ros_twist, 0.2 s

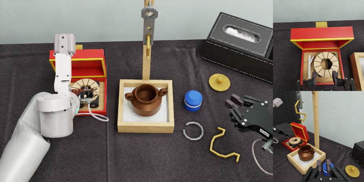R 498 -198 190, 73 67 -14, 68 -73 0, 13. L 585 171 97, 70 2 -71, 3 -100 1, 38. Camera 89 13 838, 56 0 -83, 1 -100 0

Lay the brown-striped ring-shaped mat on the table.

right_twist: {linear: {x: 0.000, y: 0.000, z: 0.000}, angular: {x: 0.00, y: 0.00, z: 0.00}}
right_gripper: {position: 0.013}
left_twist: {linear: {x: 0.003, y: 0.004, z: -0.001}, angular: {x: 0.01, y: 0.00, z: -0.01}}
left_gripper: {position: 0.038}
